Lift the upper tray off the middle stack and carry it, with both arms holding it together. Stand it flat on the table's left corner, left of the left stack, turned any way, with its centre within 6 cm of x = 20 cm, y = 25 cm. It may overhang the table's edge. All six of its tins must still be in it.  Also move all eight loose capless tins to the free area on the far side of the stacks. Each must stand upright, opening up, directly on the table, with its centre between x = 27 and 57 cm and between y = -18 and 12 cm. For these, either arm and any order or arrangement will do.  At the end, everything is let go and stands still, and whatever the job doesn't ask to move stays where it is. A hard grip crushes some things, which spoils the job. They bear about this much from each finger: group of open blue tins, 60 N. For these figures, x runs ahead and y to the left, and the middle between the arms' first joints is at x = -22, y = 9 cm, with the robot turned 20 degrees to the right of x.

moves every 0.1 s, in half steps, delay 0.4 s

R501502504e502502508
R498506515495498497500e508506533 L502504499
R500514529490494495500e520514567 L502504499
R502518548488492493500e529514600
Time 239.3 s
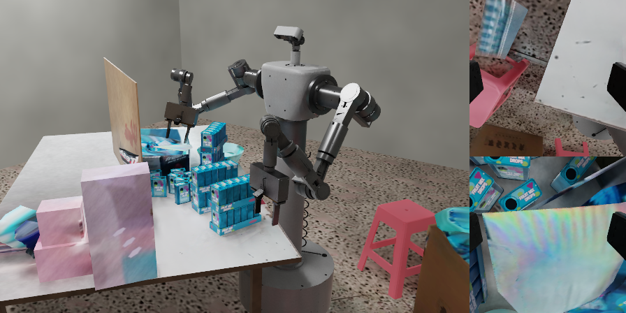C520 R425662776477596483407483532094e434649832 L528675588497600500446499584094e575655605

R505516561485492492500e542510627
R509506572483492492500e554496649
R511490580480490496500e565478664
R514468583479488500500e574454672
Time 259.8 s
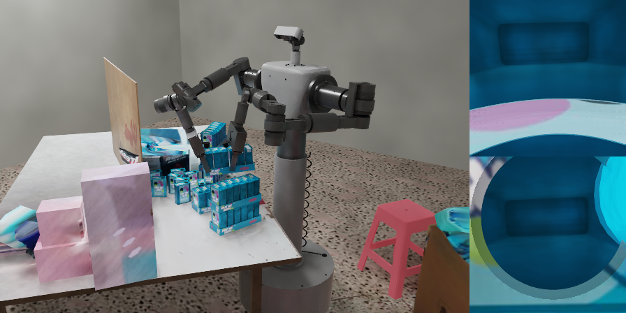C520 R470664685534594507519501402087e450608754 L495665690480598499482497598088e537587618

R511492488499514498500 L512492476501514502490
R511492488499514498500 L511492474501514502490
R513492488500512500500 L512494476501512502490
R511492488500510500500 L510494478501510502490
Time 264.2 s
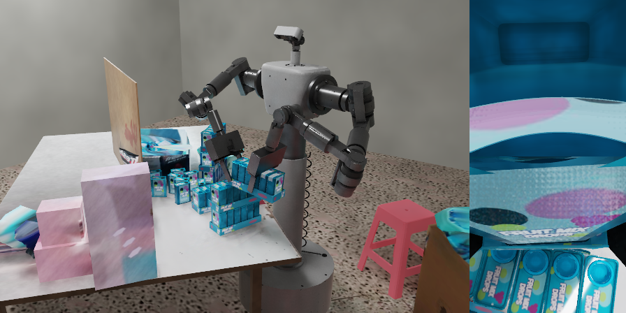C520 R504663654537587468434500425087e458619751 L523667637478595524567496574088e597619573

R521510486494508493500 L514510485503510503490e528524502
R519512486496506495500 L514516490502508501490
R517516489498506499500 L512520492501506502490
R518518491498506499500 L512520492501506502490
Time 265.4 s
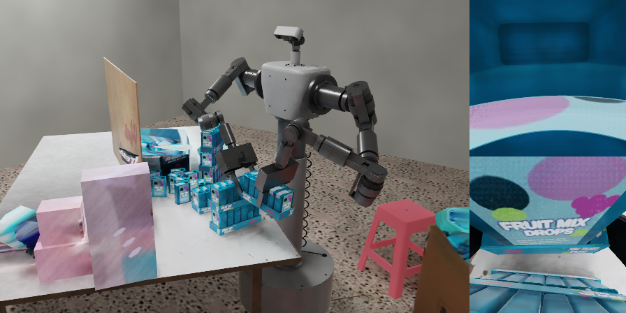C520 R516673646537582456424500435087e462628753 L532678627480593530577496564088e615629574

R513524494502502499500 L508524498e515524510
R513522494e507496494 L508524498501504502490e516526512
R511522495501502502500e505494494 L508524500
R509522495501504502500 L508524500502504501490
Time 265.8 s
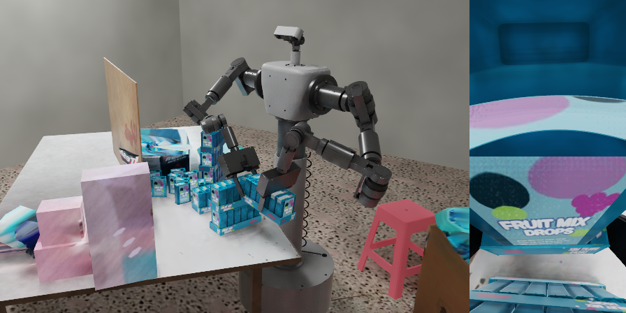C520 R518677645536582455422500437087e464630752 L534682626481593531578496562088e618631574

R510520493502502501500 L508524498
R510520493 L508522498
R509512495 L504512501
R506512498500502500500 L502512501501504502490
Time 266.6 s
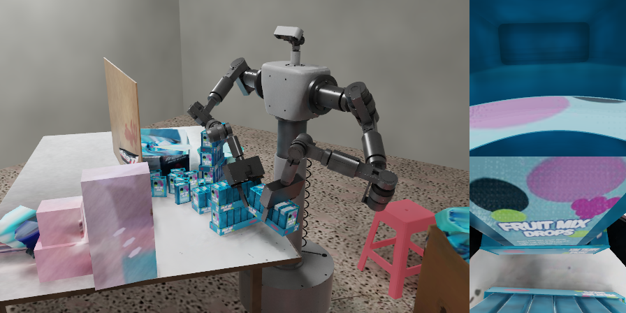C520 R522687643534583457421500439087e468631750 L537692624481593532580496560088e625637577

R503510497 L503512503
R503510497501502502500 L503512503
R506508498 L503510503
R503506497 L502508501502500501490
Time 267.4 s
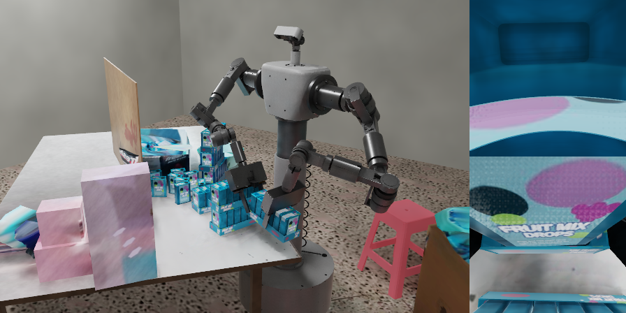C520 R524693643532585458420500439087e472632749 L538698623480593532581497559088e628640579

R502502499 L501504502
R501502498501502502500 L499504502
R501504498 L499502502
R502502499 L501502504
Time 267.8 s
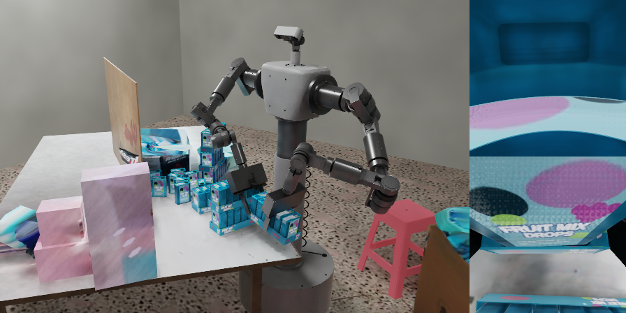C520 R524695642532586459421501439087e472631748 L539700623480592533580496559088e629642580

R502502499 L501502504
R501502498 L501502502
R501502498 L501504502e501514510
R501504498 L499504504e501516510
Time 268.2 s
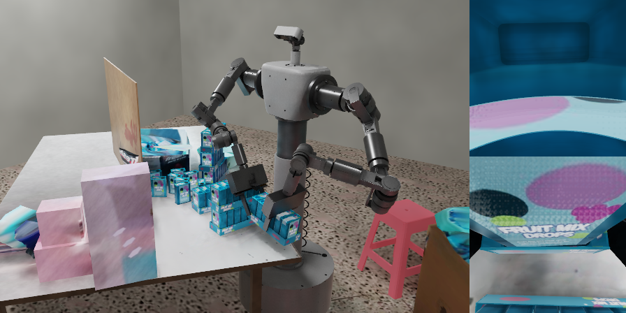C520 R524696642531586460420500440087e473631748 L539701623480592533581496559088e630643580

R502504499 L501504504
R502502499502500499500 L501502502
R501502498 L499502504502502501490
R503500497 L499502504
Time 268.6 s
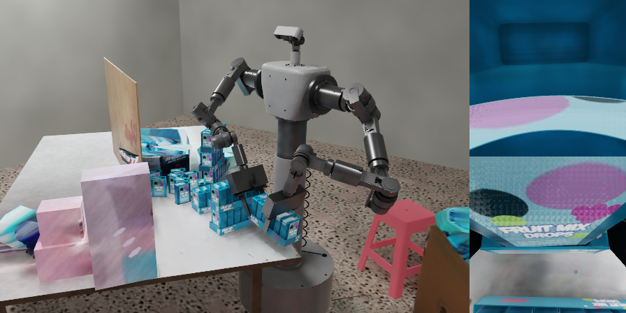C520 R524696642531586460420500439087e473631748 L539702623480592533581497559088e630644581

hold
hold
hold
hold
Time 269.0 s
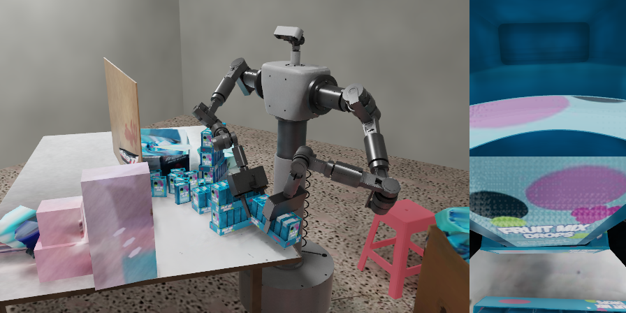C520 R525698642531587461421501439087e474631747 L539703623480592534581496559088e630645582

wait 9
R501498498500500500514
R502498499500500500507
R500496500
hold
hold
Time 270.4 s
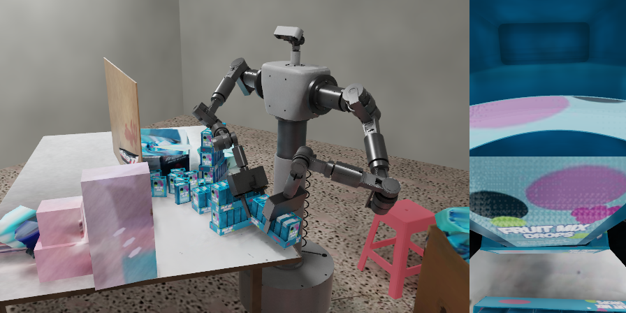C520 R525698642531587461420501439089e474631747 L539703623480592534581496559088e631645582

hold
L497522503496500495490e485508505
L489568512486498487490e453526518
L482596522477498484490e433536528
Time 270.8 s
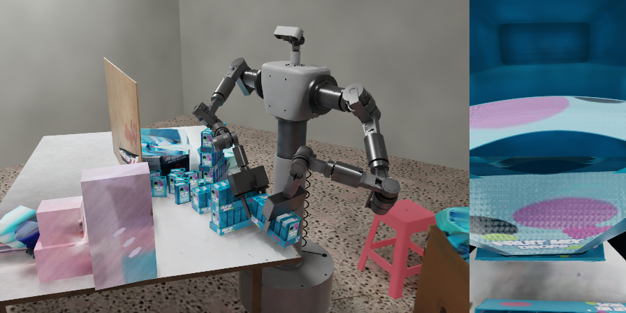C520 R525697642531586460420501440094e475631747 L539703624480592535581496558088e630646582

L485574519481500487490e443528525
L493528511493500496490e474514512
L497504503
hold
hold
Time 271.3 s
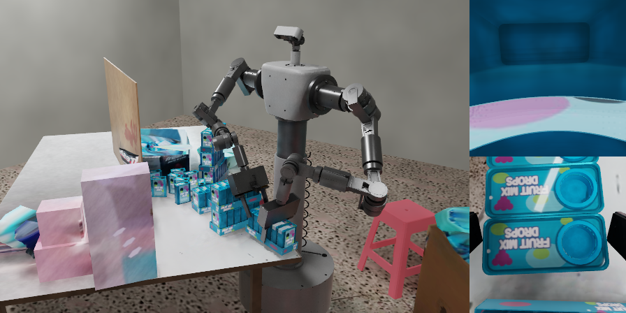C520 R525697642531586460420501440094e475631747 L537717627488596524580495559088e622650586

hold
L499500498500500500514
L500500500500500500507
hold
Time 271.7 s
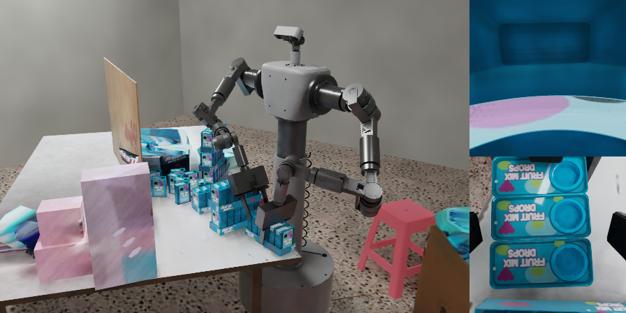C520 R525697642531586460420501440094e475631747 L536719628489597522580496559088e619652587

hold
hold
hold
R485478505e482490503
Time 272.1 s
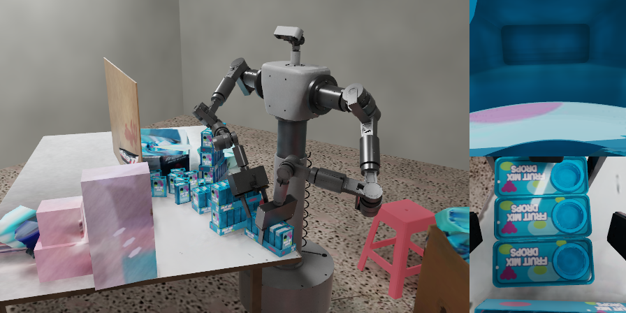C520 R525697642531586460420501440094e474631747 L536719628489597522580496559096e619652587

R446416522502500499500e443456511
R410352549506498500500e404416520
R399318574507496504500e391390528
R413330580507494508500e405390532
R445386560504494507500e441422526
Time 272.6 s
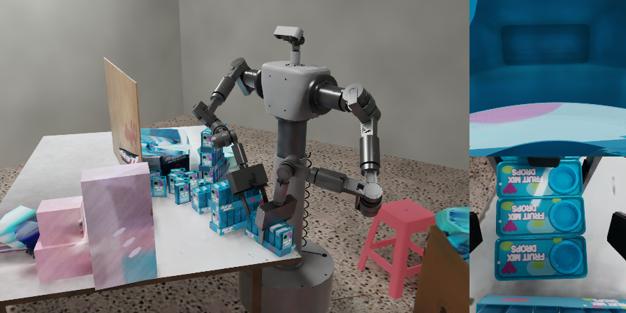C520 R523692643531586461421501439094e471628748 L536719628489597522580496559095e619652587

R476456524e476470511
R493494504
hold
hold
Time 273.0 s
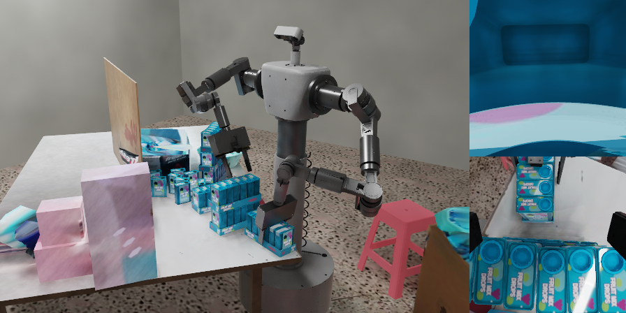C520 R505657657530589466422502437094e452609753 L536719628489597522580496559095e619652587

hold
R473514521506504505500e487498512
R394546579523512514500e454492543
R305576658543524527500e419482580
R245578732558536535500e397472618
R348538649535522519500e439482576
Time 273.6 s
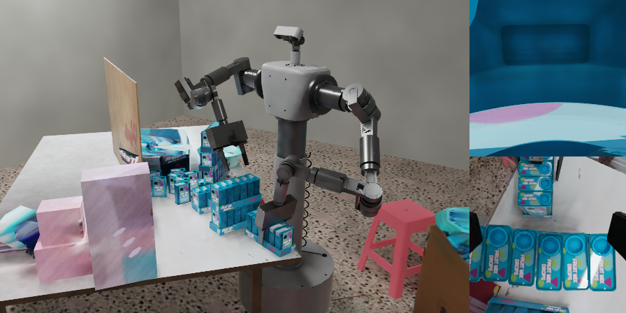C520 R503654660529590467423502437094e448605756 L536719628489597522580496559095e619652587

R351522675539524518500e443478588
R300514782562538527500e424464633
R369502685539528518500e452476591
R409486665531524514500e466478583
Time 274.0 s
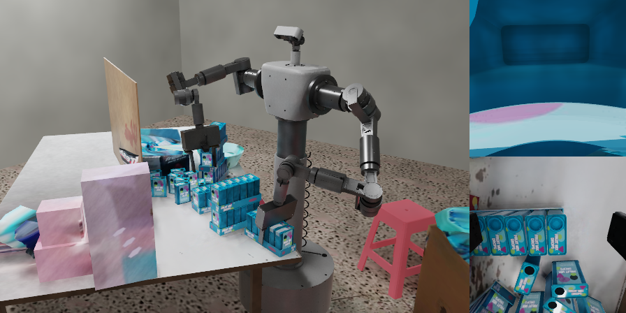C520 R464668694508599494412504453094e433602772 L536719628489597522580496559095e619652587

R402474710542528517500e464474603
R428476659533522511500e475480578
R477490557511508503500e492492529
R497498509
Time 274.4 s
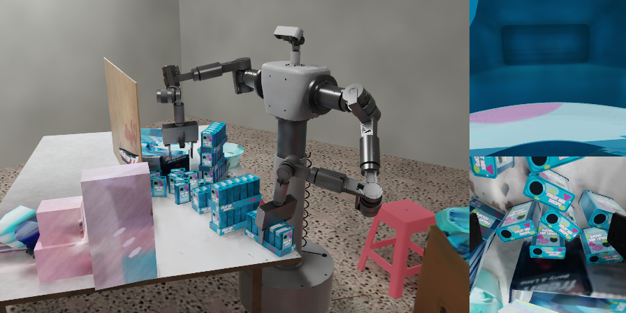C520 R434670737496597526404503473094e422597792 L536719628489597522580496559095e619652587

hold
hold
hold
L490486509e488504503
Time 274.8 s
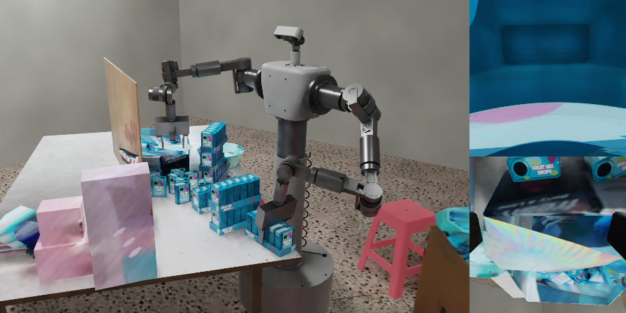C520 R423666762494590543401501486094e418593804 L536719628489597522580496559095e619652587

L467450535504502505500e461516516
L441406563507506510500e431528535
L433374584510508512500e403536552
L437354591513508515500e387536569
L455352586513506517500e386532580
L474366574513506515500e389524585
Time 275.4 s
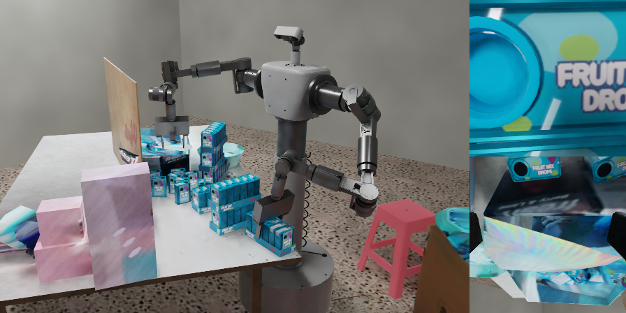C520 R423666762494590543401501486094e418593804 L531711633486596524581497559094e613654590

L490392559510506512500e403514583
L497422545509504508500e424506568
L500456523506502505500e456502542
L500484508e484500517
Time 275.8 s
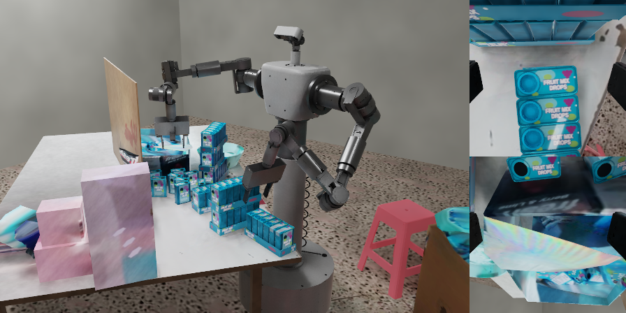C520 R423666762494590543401501486094e418593804 L520681650478592532583501555094e591661604

L499498504
hold
hold
hold
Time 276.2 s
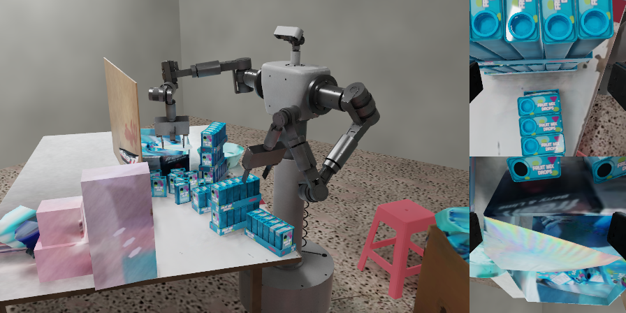C520 R423666762494590543401501486094e418593804 L519667658474589538585503553094e577662616

L496498507500502500500e496496499
L486496531502512499500e486490502
L477496563506524498500e472482504
L469496594510532497500e461474507
L468496618511536495500e448464509
L471498636513540494500e439454514
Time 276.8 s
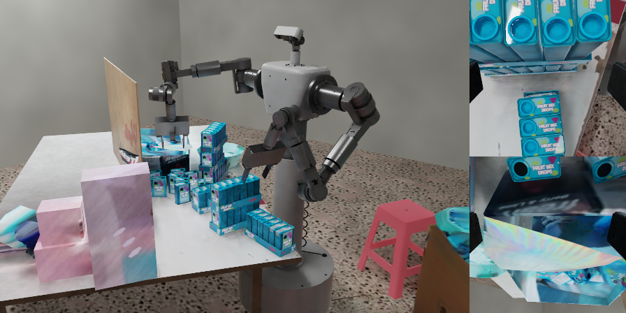C520 R423666762494590543401501485094e418593804 L519666659474589538586502552094e576662617

L475502647514542492500e434448517
L480508650513538488500e430440523
L478516646513532486500e429434527
L476526636511524488500e432430531
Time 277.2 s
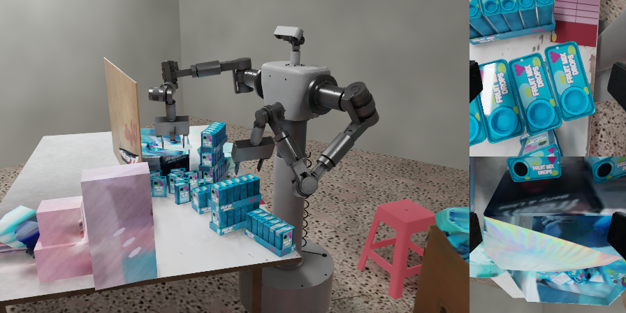C520 R423666762494590543401501485094e418593804 L513666682488586550596497529094e566655619

L465536623509514489500e435428536
L451546602505506490500e439424539
L436552581503498495500e444426544
L419558559498490501500e452428543
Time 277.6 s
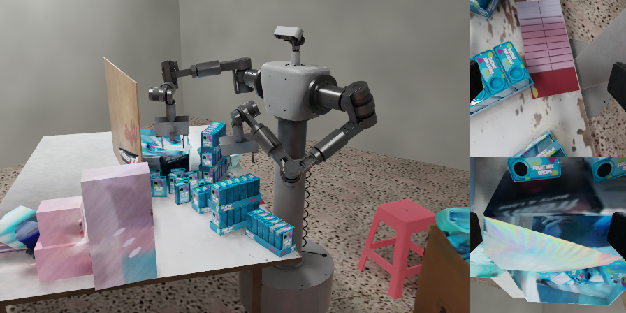C520 R423666762494590543401501486094e418593804 L508669714511580559599486501094e552642624

L403558537496486507500e459434545
L392554515493484512500e467440543
L389544497492482515500e472446540
L395532485492482517500e479454533
